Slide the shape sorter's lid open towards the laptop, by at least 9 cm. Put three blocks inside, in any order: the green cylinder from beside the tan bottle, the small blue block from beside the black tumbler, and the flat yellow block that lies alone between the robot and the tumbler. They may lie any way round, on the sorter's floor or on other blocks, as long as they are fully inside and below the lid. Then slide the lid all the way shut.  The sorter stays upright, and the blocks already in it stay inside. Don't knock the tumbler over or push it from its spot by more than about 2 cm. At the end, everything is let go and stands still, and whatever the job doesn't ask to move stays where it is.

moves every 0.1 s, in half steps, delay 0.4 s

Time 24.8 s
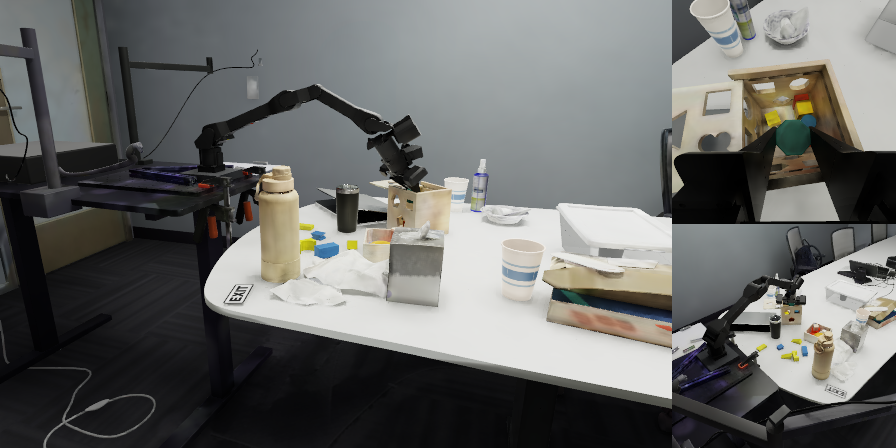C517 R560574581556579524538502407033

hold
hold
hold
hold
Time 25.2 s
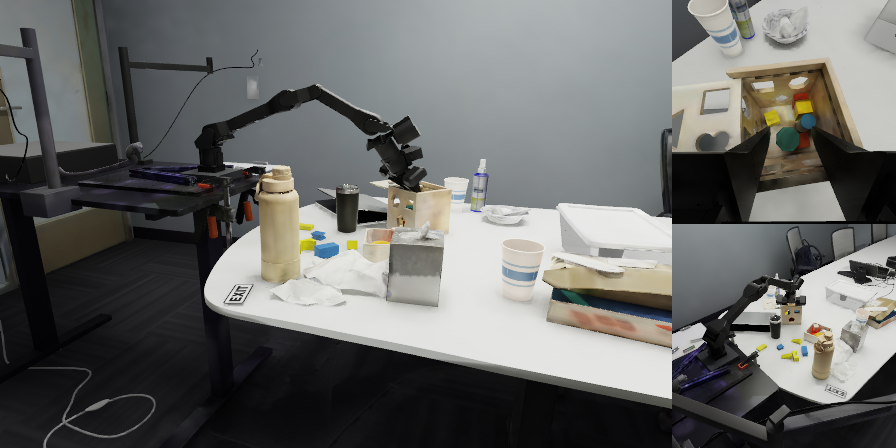C517 R560574581556579524537501407045

hold
hold
hold
hold
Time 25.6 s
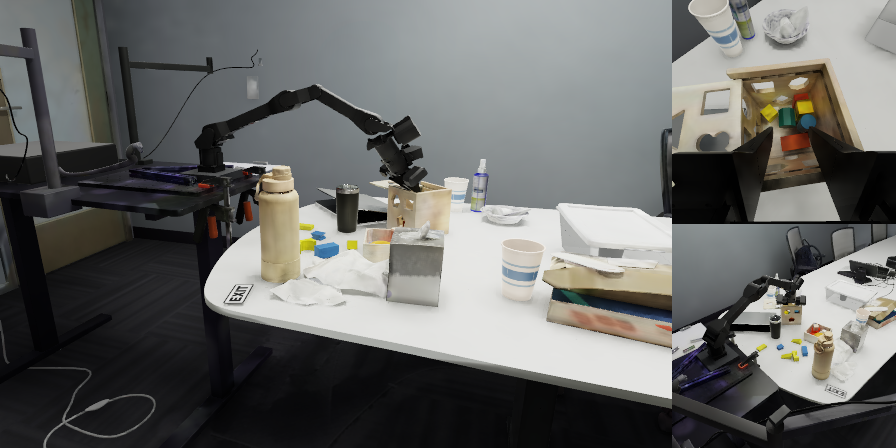C517 R560574581556579524537501407041

R496484498500504500500
R491470495498506499500
R462452495499512497512
R437440493501520498512
R407442489501524498505
R387446488499526497500
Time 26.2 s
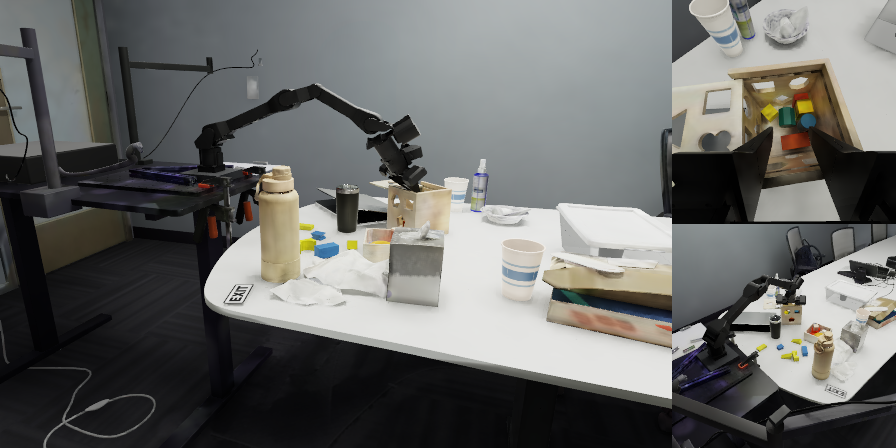C517 R560572581556580523537501407041

R381454487500526496500
R385458489500526496500
R385476489502526496500
R386490490501528498500
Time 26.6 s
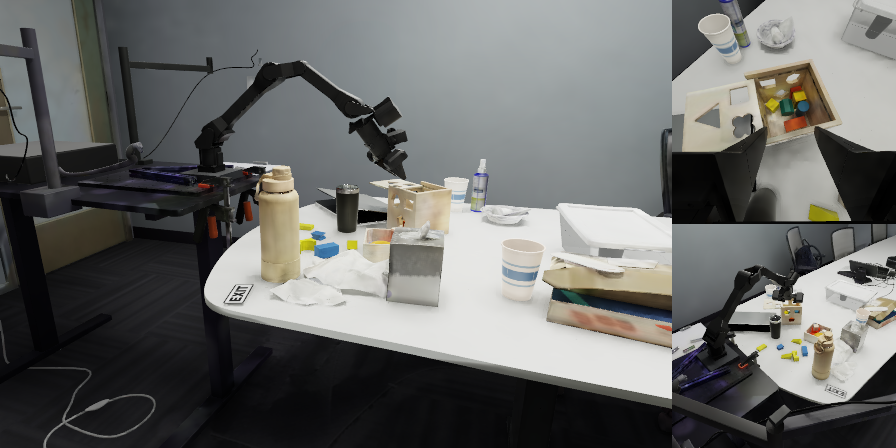C517 R546560580560579515524500403054

R386514490501528498500
R390526487500528496500
R392550488500530496500
R394560487500532496500
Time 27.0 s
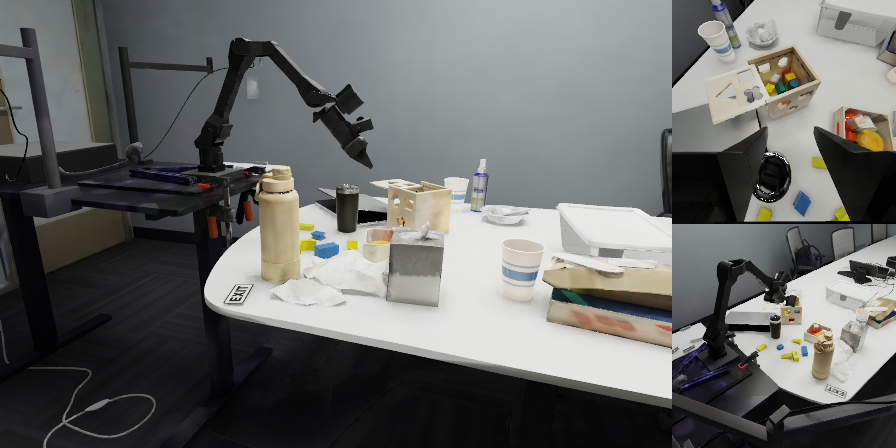C517 R522553578564577504506500400054

R394574489499532497500
R396578488499532497500
R403580487499532497500
R411582486500532496500
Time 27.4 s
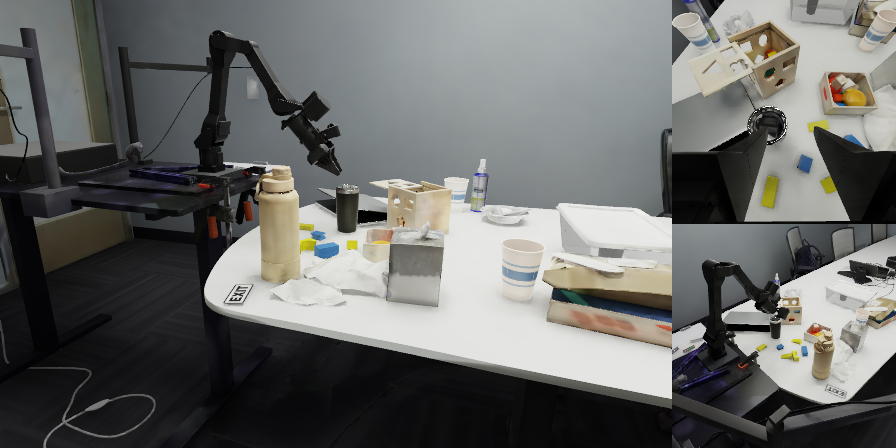C517 R500560575565576490486500401054

R453574483500526496500
R490566479499522497500
R513546484500514500500
R513530491500508500500
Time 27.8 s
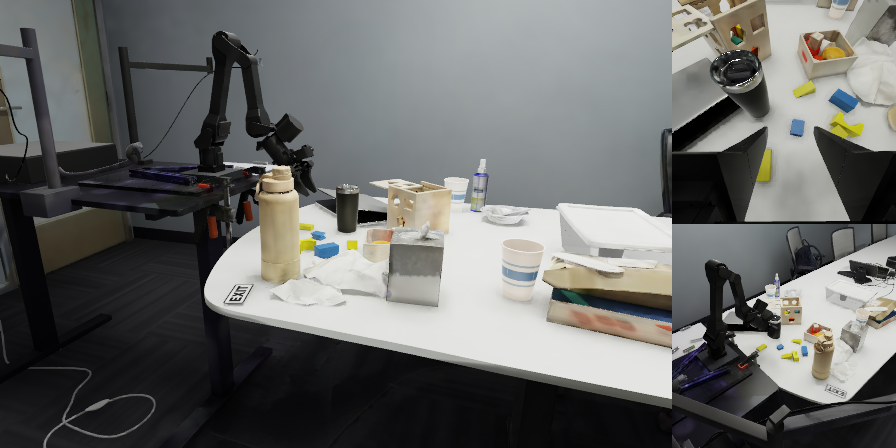C517 R480575573562574476465499406054

R507512495
R501504498
hold
hold
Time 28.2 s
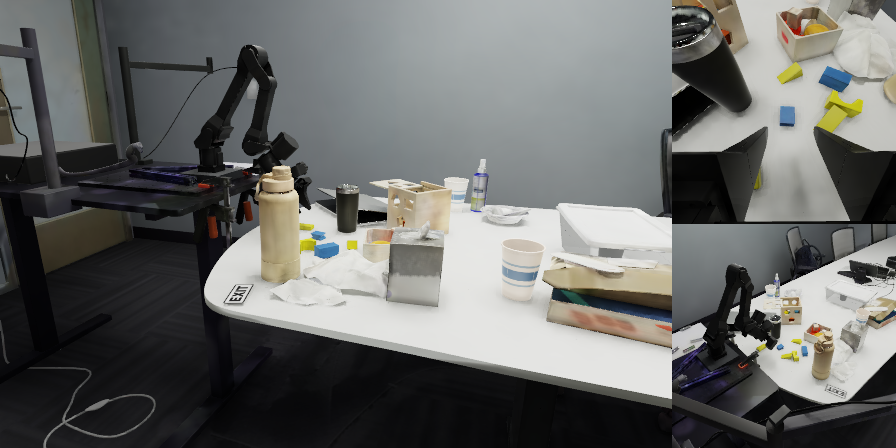C517 R477587570560573467452499412054

R509514496500502500500
R518528491
R530548484501504498500
R538562479501506498500
R534552481
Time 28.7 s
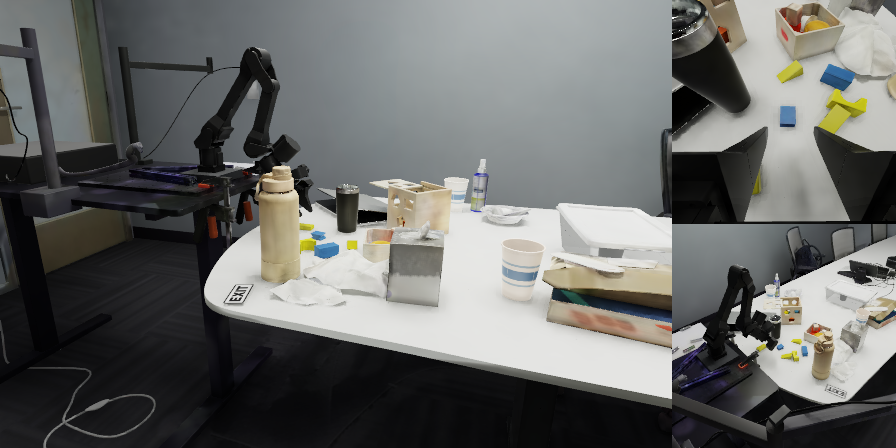C517 R478588570559573467452499412054

R522540487
R514526489
R513520493
R506510496500500500461
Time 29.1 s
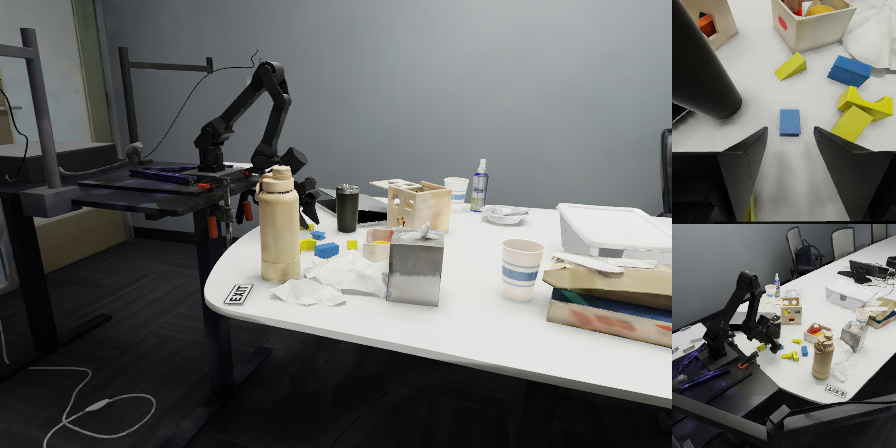C517 R484598567559573465449500414054

R503504499500500500461
R500500500500500500476
R500500500500500500490
R500500500500500500490
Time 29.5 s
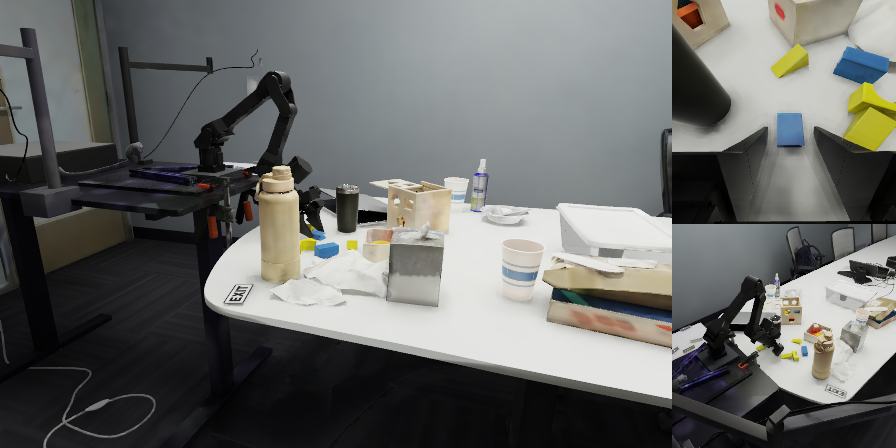C517 R487603565559573465449500414046

R500500500500500500490
R491486504
R484472510500498500490
R467446521500494500490
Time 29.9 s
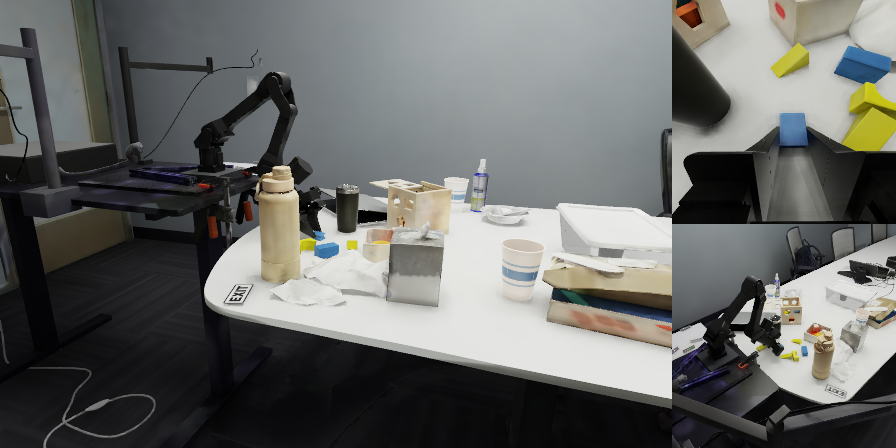C517 R487603565559573465449500414026

R457424528500492500490
R462412530500490500490
R475410528500490500490
R508410524500488500490
R531412522500486500490
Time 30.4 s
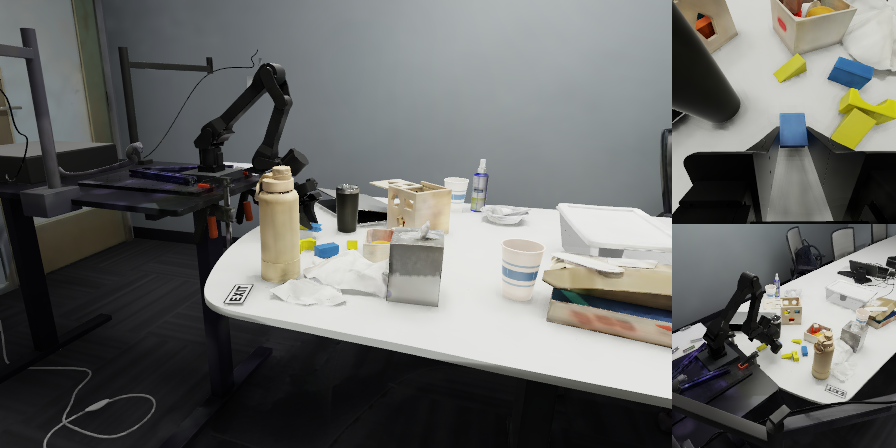C517 R483595567560572466451500413026

R565406517499484497490
R583406513498482499490
R602406511500482500490
R607408514500484500490
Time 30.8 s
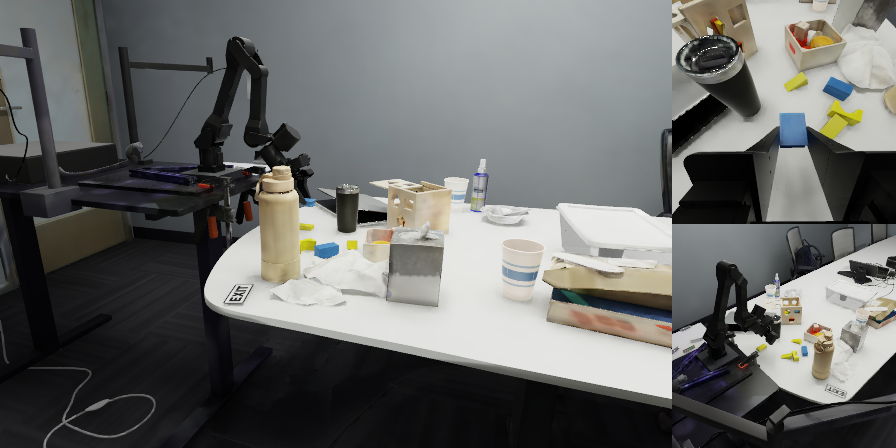C517 R481577572562573471457500410026

R612420514500484500490
R613432512498486499490
R613454512500486500490
R614464513500488500490
